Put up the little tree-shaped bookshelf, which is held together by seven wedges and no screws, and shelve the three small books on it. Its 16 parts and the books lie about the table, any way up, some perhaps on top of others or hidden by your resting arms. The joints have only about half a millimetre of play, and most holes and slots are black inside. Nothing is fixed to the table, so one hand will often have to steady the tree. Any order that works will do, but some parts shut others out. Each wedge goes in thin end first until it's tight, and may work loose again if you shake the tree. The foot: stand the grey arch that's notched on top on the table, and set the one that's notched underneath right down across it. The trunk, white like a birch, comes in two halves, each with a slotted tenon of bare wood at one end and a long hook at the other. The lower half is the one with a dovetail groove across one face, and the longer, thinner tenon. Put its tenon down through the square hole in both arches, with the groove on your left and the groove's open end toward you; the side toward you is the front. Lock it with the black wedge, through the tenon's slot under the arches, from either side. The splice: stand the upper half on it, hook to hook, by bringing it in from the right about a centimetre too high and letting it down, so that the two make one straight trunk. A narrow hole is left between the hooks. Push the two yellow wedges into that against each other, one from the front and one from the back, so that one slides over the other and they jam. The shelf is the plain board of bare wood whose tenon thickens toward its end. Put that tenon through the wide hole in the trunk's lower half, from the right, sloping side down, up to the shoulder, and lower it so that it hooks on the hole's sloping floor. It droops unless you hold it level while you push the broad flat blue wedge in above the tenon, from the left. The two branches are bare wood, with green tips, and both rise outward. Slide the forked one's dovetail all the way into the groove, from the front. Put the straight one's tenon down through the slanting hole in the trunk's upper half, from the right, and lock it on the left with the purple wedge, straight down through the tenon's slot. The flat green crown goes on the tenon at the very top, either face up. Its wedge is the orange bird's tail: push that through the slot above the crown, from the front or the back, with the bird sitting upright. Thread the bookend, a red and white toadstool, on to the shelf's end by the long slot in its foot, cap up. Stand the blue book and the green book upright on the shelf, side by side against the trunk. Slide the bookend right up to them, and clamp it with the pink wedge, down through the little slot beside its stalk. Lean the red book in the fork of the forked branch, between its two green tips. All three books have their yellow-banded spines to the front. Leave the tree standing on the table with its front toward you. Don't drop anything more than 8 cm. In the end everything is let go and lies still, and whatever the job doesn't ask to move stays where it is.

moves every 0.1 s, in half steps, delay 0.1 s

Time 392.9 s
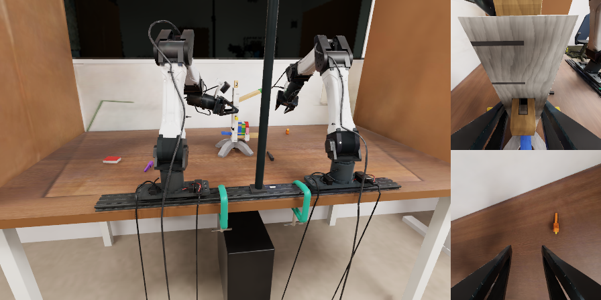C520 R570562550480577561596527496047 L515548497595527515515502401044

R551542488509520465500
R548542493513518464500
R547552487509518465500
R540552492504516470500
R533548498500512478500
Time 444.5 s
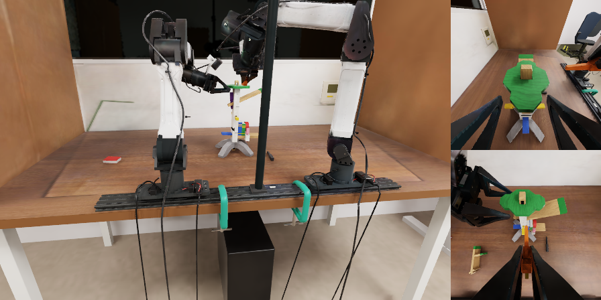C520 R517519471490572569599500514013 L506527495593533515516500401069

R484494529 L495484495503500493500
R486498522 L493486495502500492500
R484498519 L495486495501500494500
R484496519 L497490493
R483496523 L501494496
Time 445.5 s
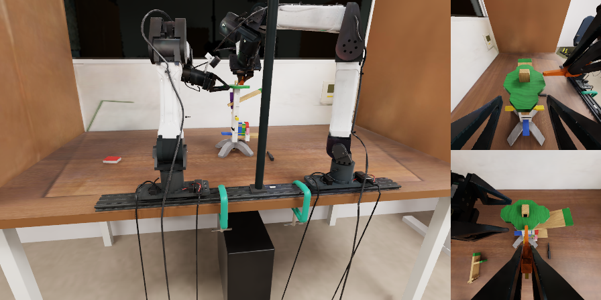C520 R514519478489571569599500515013 L505525494594529515515501401069

R490494508
R490494508
R493498505
R496498501
hold
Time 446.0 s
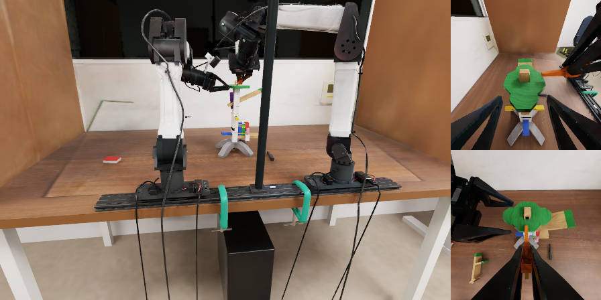C520 R513519479488571569599501515013 L505525494594529515515501401069

hold
hold
hold
hold
R501504506 L500502500500498500460
R500506510502502500490 L500504500500500500460
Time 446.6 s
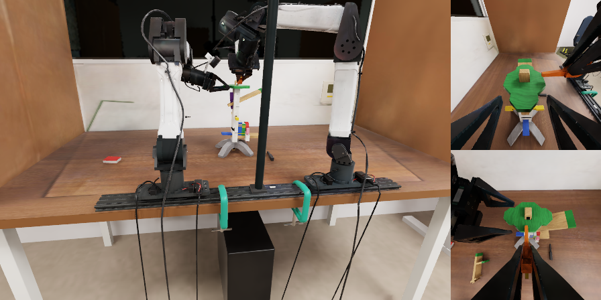C520 R513518479488571569599502516013 L505525494594529515515501401058

R499510514 L500500500500500500482
R501516515 L500498502500500500490
R503520515 L500498502502500500490
R504524513 L500498502502500500490
R503524505497500493490
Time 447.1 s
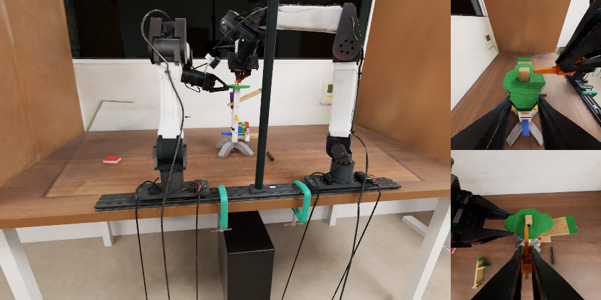C520 R512518483487569571599504514013 L505526494595529515515500401039

R504524499497500493490
R505524497497500493490
R505522497497500493490
R505522495497500493490
R505522495497500493490
R505516497
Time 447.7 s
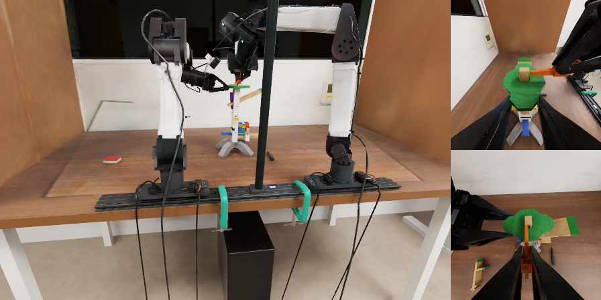C520 R512519483488570571599503514013 L505526494595529515515500401039

R502510498
R500504498
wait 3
R501500504
R500500508500502502490
R500500510
R500500512502504502490
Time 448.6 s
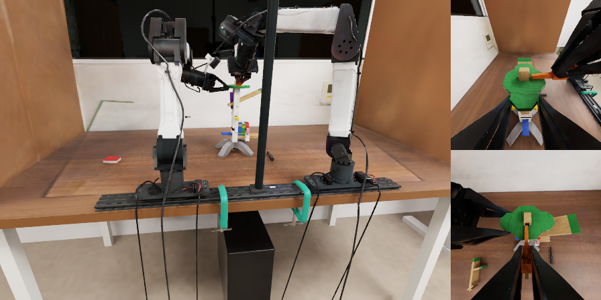C520 R513521483489570570599502514013 L505526494595529515515501401039

R501498515
R501498515501504504490
R502496513
R500498508
R499498504
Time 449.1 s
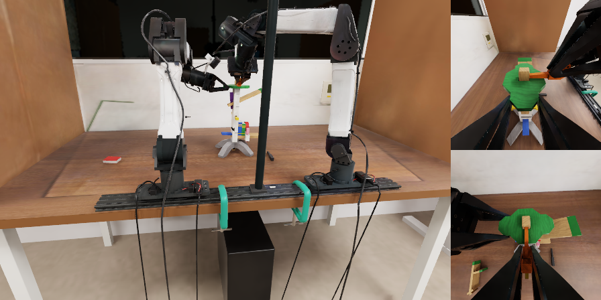C520 R513521485489570571599502512013 L505526494594529515516501401039

R499498504
R499498504
R501498504
hold
hold
hold
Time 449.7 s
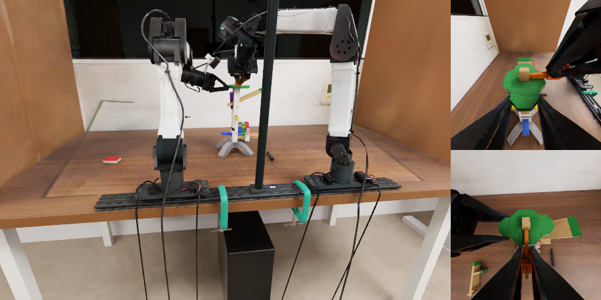C520 R513521485489570571599503512013 L505526494594529515516501401039

hold
R499498506498498500507
R498496512496496497500
R496496511
R495496513499494496500
R498496512499494496500
R498496512498494498500
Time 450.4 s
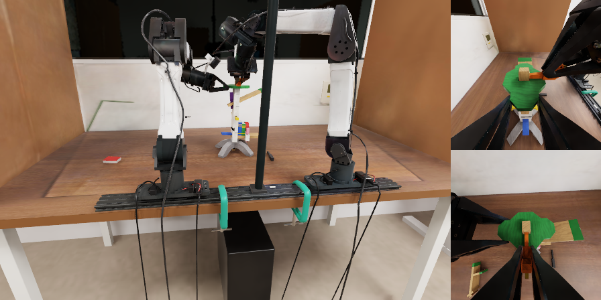C520 R512521487489570570599503513014 L505526494594529515516501401039

R495498513
R495498517500496498500
R495498513
R496498509
R497498506
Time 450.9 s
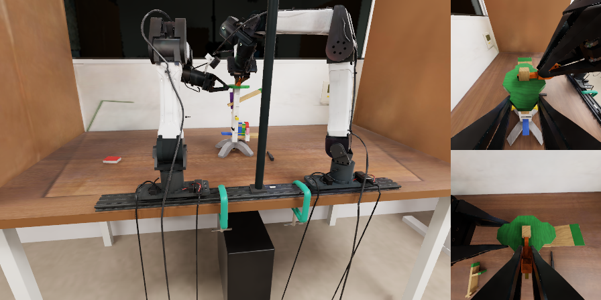C520 R512521489488571570599502515014 L505526494594529515516501401039

R497498506
R497498506
R497498506
hold
hold
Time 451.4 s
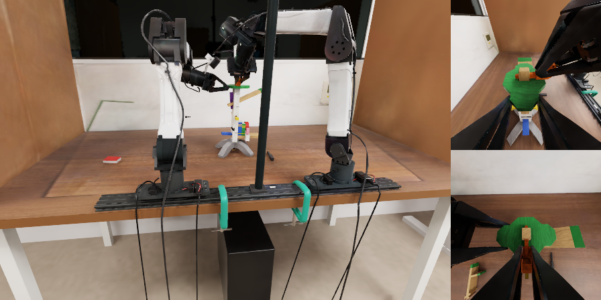C520 R512521490488571570599501515014 L505526494594529515516501401039

hold
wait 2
R498500502
R497500507502498498500
R495496513504500501500 L505496493496500497490
R496490520507502503500 L509494487494502497490
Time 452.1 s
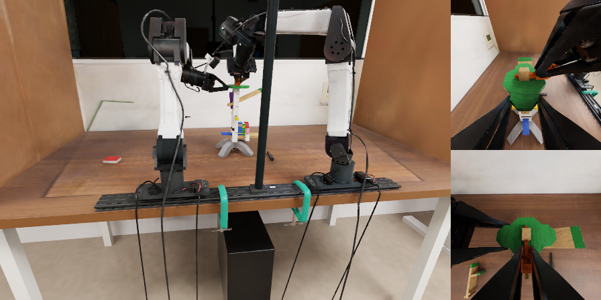C520 R512521491488571570599501516014 L504526495594529516516501401039

R497486528509506506500 L512492482493504495490
R498480532509508506500 L517488475493506493490
R499476536511508506500 L519486473492508490490
R501474539511510506500 L525484468492510490490
R506476534519512508500 L528484469494510491490
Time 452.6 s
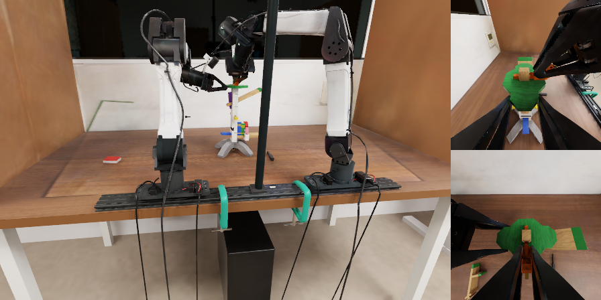C520 R510521492487571569599502517014 L503526495594530517518499402039

R510478531527514507500 L532486470494510489490
R512480531526514505500 L533486468494512489490
R517480528518514503500 L537486465494512489490
R517484520510512500500 L532488472498512491490
R516488513506510499500 L529492477499510494490
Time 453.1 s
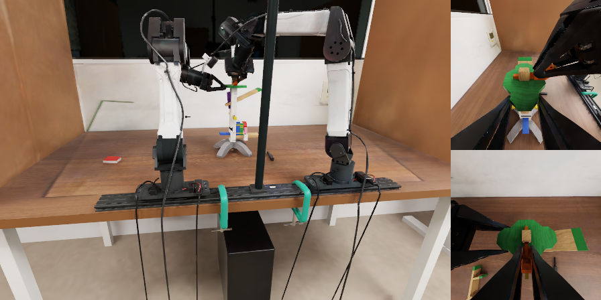C520 R509521492485569571598503518014 L502525495594530518519498402039

R516488511504508499500 L526492481501510494490
R515492507502508498500 L523494484501508494490
R514494503500506498500 L521496488503508496490
R513498498500504498500 L516498493505506497490
R511498498 L514498492504506499490
R511500496498504498500 L511500494
